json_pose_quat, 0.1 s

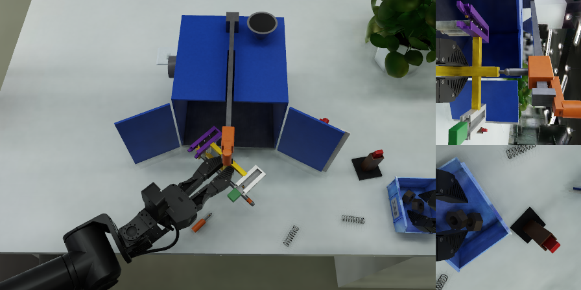R 428 -457 40, 49 13 -86, 73 -60 32, 41. L 492 -2 136, 70 -71 -7, -71 -70 -1, 14. Camera 159 4 871, 46 2 -89, 1 -100 -1
{"right": {"position": [0.428, -0.457, 0.040], "rotation": [0.057, 0.856, 0.445, 0.255], "gripper": 0.041}, "left": {"position": [0.492, -0.002, 0.136], "rotation": [0.258, 0.672, -0.286, 0.633], "gripper": 0.014}}

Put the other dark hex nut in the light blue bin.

{"right": {"position": [0.428, -0.456, 0.039], "rotation": [0.056, 0.857, 0.445, 0.255], "gripper": 0.050}, "left": {"rotation": [0.258, 0.671, -0.285, 0.634], "gripper": 0.000}}
